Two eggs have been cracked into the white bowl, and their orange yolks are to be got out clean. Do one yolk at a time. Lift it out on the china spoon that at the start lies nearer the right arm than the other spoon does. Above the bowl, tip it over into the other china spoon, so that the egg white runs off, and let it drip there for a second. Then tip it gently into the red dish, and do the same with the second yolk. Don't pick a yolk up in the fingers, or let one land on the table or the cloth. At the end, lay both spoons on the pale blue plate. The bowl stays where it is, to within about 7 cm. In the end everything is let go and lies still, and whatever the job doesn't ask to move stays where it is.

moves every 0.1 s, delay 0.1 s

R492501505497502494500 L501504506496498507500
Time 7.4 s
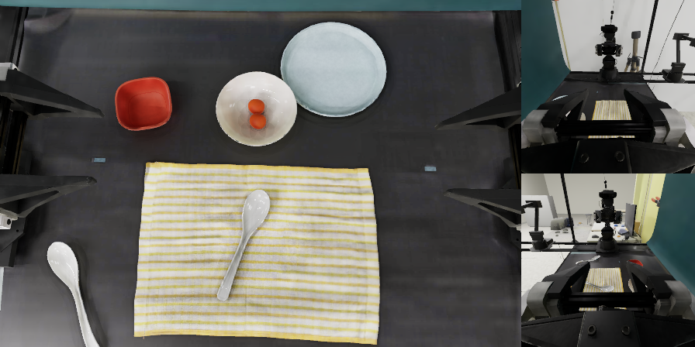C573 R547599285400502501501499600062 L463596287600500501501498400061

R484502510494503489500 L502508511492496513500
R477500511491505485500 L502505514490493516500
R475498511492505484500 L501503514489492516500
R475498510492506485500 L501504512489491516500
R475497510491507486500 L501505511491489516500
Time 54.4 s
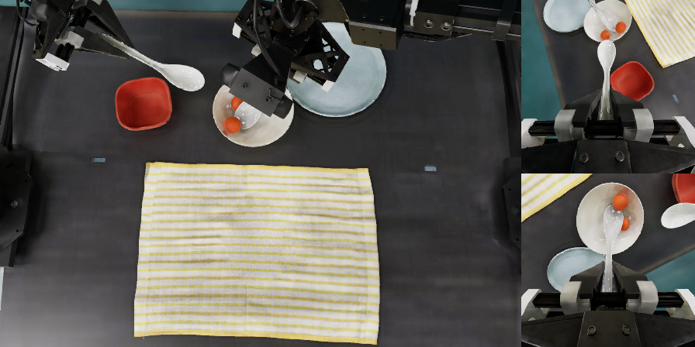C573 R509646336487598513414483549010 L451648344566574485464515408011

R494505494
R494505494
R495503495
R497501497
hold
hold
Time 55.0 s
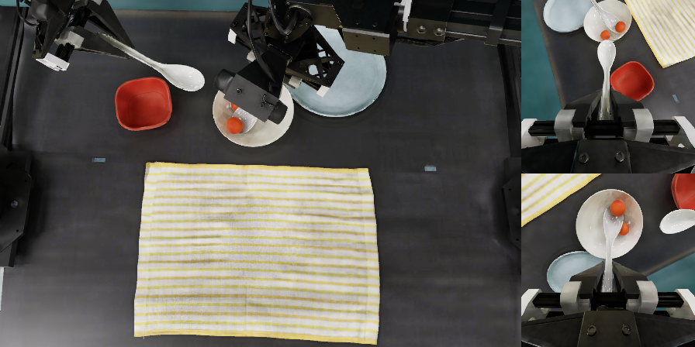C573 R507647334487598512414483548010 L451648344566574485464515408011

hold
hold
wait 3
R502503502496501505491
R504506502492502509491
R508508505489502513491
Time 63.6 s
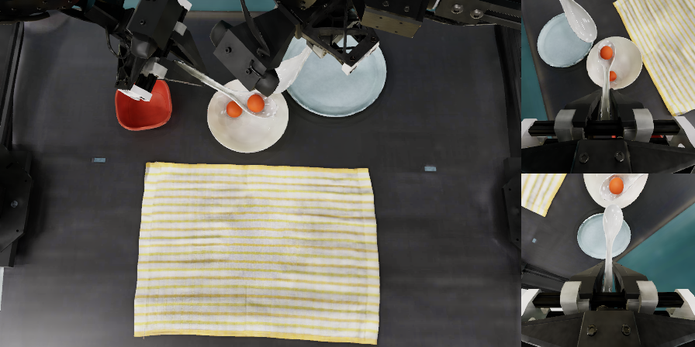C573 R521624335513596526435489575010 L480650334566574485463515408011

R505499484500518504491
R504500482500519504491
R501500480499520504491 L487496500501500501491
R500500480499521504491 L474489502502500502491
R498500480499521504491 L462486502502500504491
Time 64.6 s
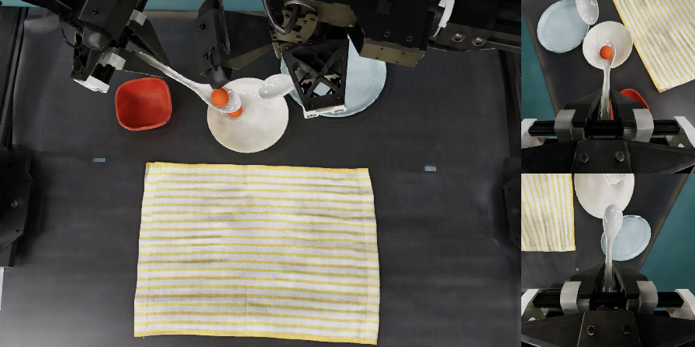C573 R520624322515597519489483598010 L465645335562578487461516409011

R491503487499513502491 L465499502501499504491
R489503486499515502491 L461500501501500504491
R490503487499513502491 L464500501501499504491
R489502487499513502491 L462502501501500504491
R489502488499513502491 L462502499501500505491
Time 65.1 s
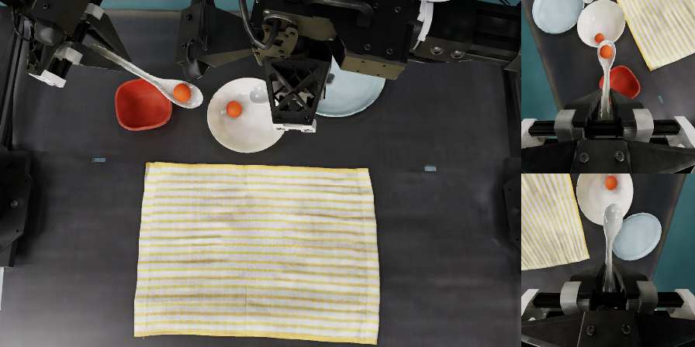C573 R516625317516598515512483598010 L451643336558581489461516409011

R488502488499513502491 L461503501501500505491
R492502492499508502491 L474503500500500503491
R496501496499503501491 L478504499500500502491
L480505498499500502491
L479505498500500503491
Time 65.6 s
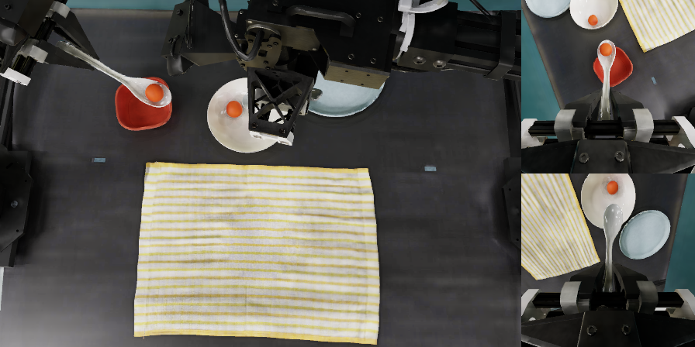C573 R513625314516598512525484596010 L439643336554584491461516409011

L481505498
L484505498
L486504498
L487505498499500502491
L488504498
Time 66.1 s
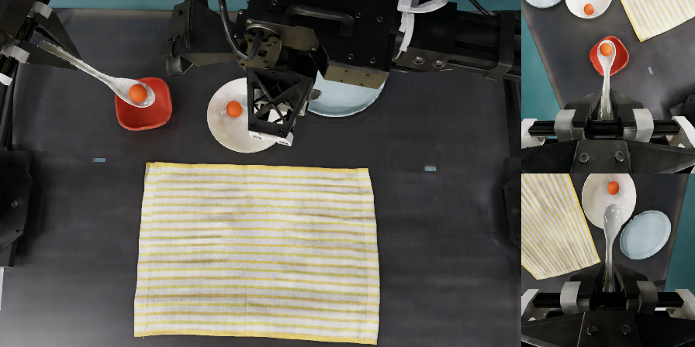C573 R512625314515598512525484596010 L433644337552585492460516410011

L488504498
L489505498
L492505498
L495504497
L497504497
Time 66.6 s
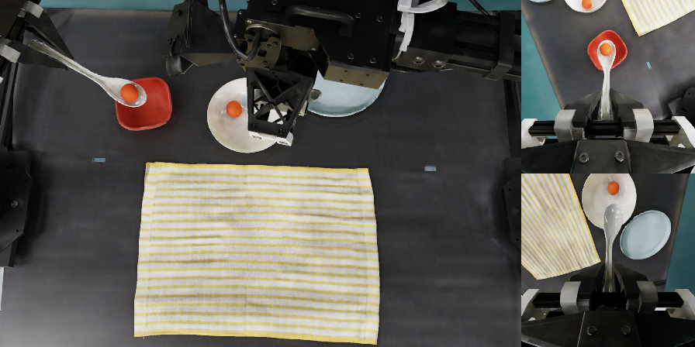C573 R512625314515598512525485596010 L430644337551585492460516410011

L497504497
L497504497
L497504497
L498503498
L498502499
L499502499
hold
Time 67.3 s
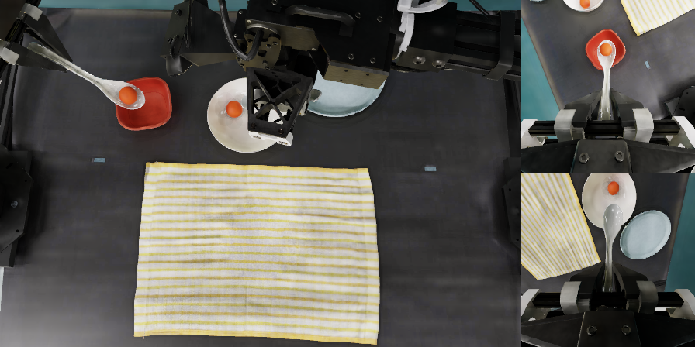C573 R512625314515598512525485596010 L429644336551585491460515410011

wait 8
R500514500 L503502499502500507491
R499529501501500500491 L506503498505500513491
R500540502502499500491 L511500496507501517491
R501543502 L513494498509503517491
R500542502 L513490500510503517491
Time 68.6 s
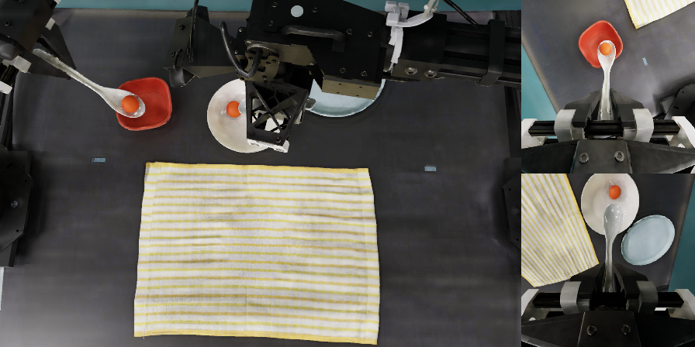C573 R511634314514598513525484596010 L430647334537593494460510409011

R499538502 L512488501510502515491
R500529502 L511488502508502511491
R502521501 L511486502508502512491
R503517500 L511485502509502514491
R503514501 L514485500509503515491
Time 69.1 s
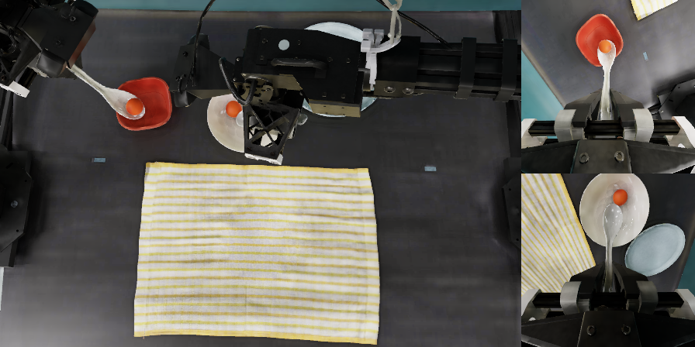C573 R510645315513598514524484596010 L433644333515599502457508410011

R501510502 L513486500508503513491
R501507502 L512487501506502510491
R501504501 L509490502505501506491
R501502501 L510490502505501506491
R501501501 L510490501505501507491
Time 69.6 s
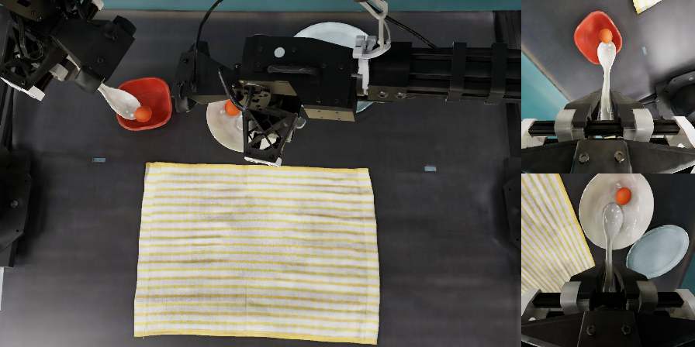C573 R510648315514598513524483596010 L436641332496600508454506411011

R501501501 L512489500506501508491
R501501501 L511489501506501507491
R501501501 L509492501504501504491
R501501501 L507493502503501500491
L506494502503501499491
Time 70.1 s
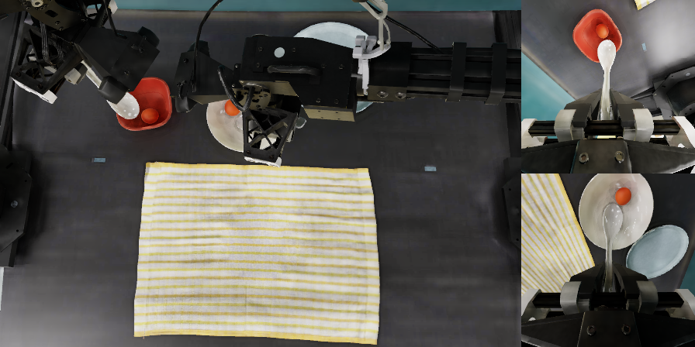C573 R510648315514598514524483596010 L439639332485598512453504412011

L505494503503501498491
L506494502502501498491
R501502500 L506494502502501498491
R501502500 L505495501
R501502500 L503497501
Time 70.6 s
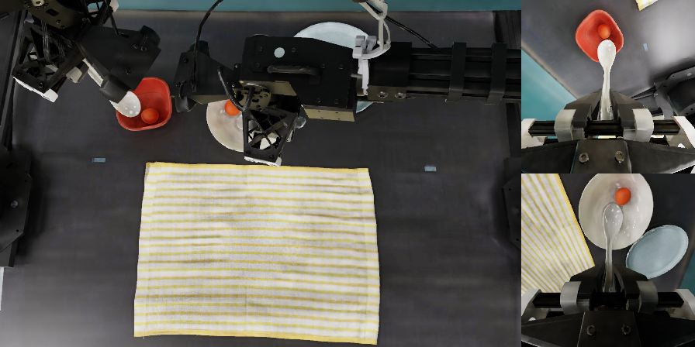C573 R510648315514598514524483596010 L439638332485598513453505412011

L501498501
L501498501
hold
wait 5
R499501503502500500491 L493492502498500495491
R498503505503499500491 L487483504496500490491
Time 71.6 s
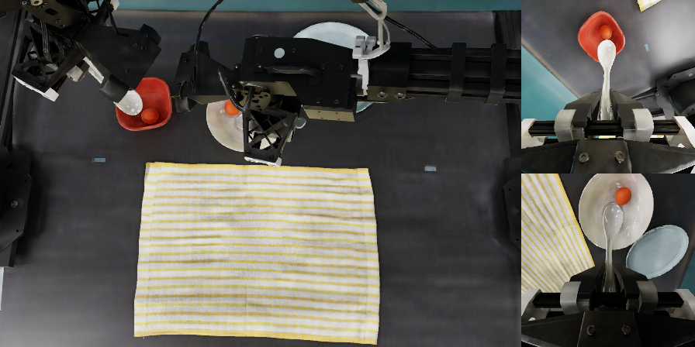C573 R510649315514598514524483596010 L440637332487598514452507412011

R497502505503500501491 L483484508494499486491
R495501504 L483492509493498484491
R495500503 L494501507492498482491
R494498504501500502491 L503505507491498480491
R493497504 L512511506490499479491
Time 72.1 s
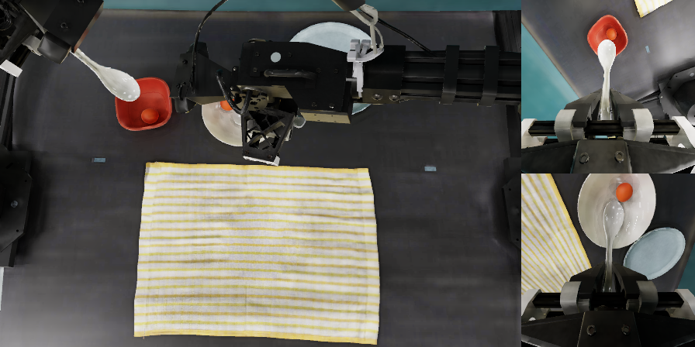C573 R509650317515598517523480595010 L436631336511599508454512412011

R491494505501501503491 L517514507490499479491
R491493506501501503491 L517519507489498479491
R491492505501501503491 L514524506488498479491
R491491505501500503491 L512526506489498480491
R492489505501500503491 L510524506490497482491
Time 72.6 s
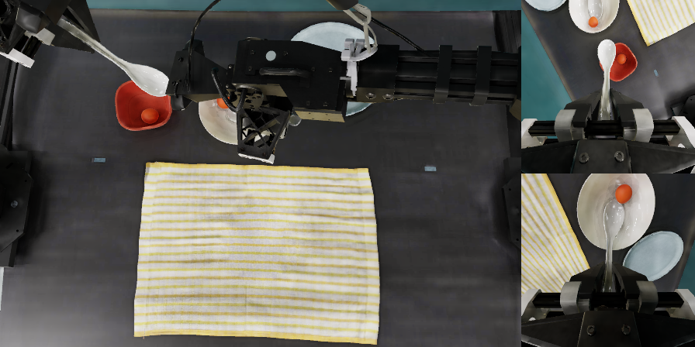C573 R507651318514598517524480595010 L443636339542591496456516412011

R492489504 L509521503491497485491
R493490504 L506518502492497488491
R494491503 L505516500493498491491
R495492502 L504515500493498493491
R496491502 L503513500494498493491
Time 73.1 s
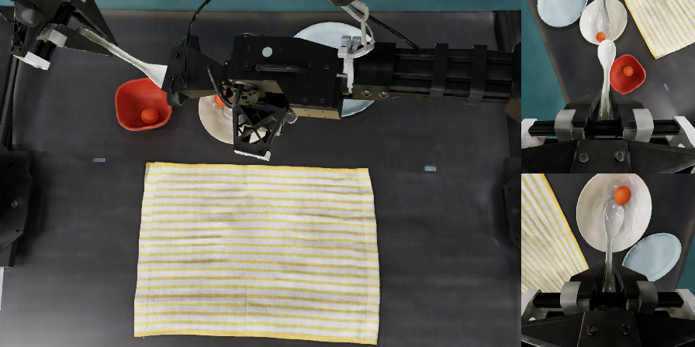C573 R506650319513598517525480595010 L447642342558580490460518410011

R496492502 L502513500494498494491
R497493502 L501513499494499494491
R498494501 L501512499495499494491
R499496501 L500509498495499496491
R499497500 L499507497496498498491
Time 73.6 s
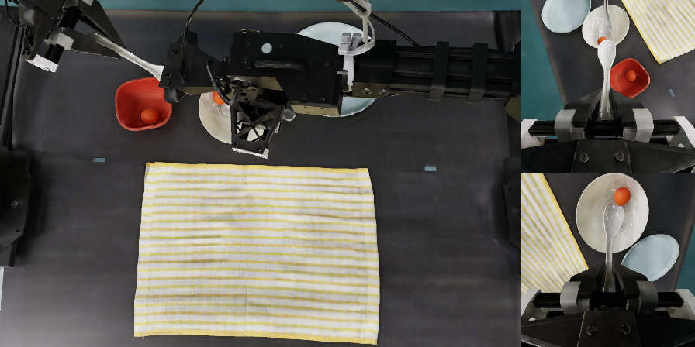C573 R505649319512598518525480595010 L449646343565575487461518410011

R499497500 L498505497497498499491
R500497500 L497505496497499500491
R500497500 L497505497497499500491
R500498500 L498505497497499500491
R500498500 L498504497
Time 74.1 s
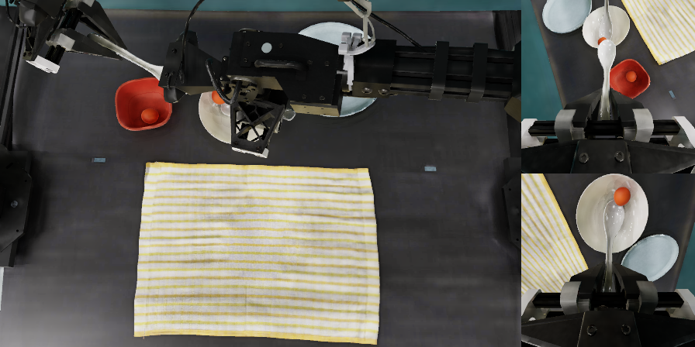C573 R505649319512598518525480595010 L449646343566574486462517409011

R500498500 L499503499
L499502499
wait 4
R499501502
R496502504502499499491
R495502505
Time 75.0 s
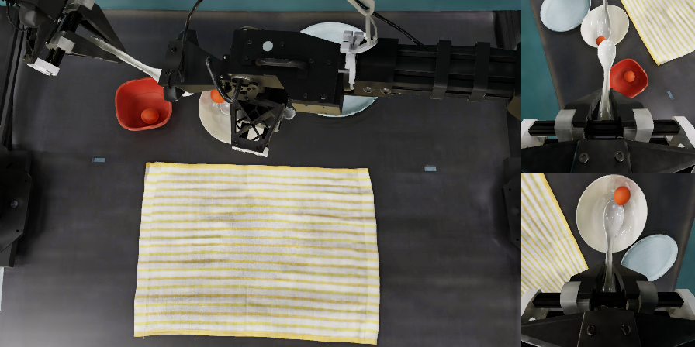C573 R505648320511598518525479595010 L448647342566574485463515409011

R495505504
R496508502
R496508503
R498508502
R499508501
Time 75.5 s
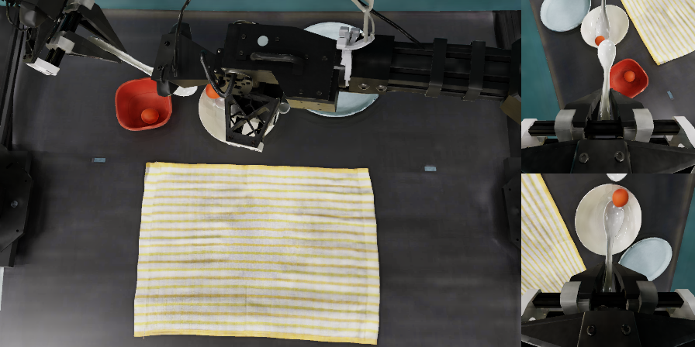C573 R503646321510597520524478595010 L448647342566574485463515409011

R500508501
R500509500
R500509500
R500507500
R500504500
